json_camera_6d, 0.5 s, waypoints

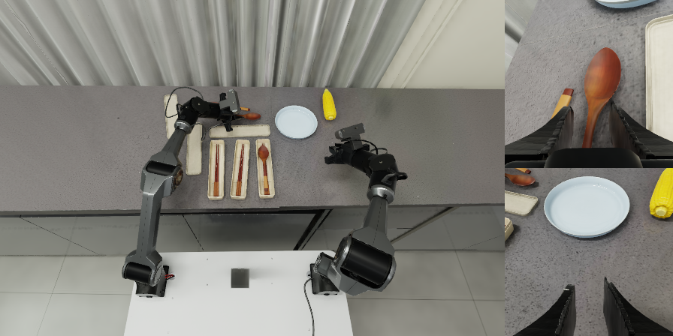R 265 -63 845, -30 -32 90, 93 -30 20, 16. L -54 -212 1034, 66 -7 75, 17 98 -5, 26. Camera 826, 2 -51 -86
{"right": {"position": [0.265, -0.063, 0.845], "rotation": [-0.210, -0.898, -0.386, 0.931, -0.305, 0.202], "gripper": 0.016}, "left": {"position": [-0.054, -0.212, 1.034], "rotation": [0.737, -0.161, -0.657, 0.167, 0.984, -0.055], "gripper": 0.026}}

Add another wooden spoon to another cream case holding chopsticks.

{"right": {"position": [0.265, -0.063, 0.844], "rotation": [-0.210, -0.898, -0.387, 0.931, -0.305, 0.202], "gripper": 0.015}, "left": {"position": [-0.062, -0.213, 1.063], "rotation": [0.744, -0.164, -0.648, 0.173, 0.984, -0.051], "gripper": 0.026}}
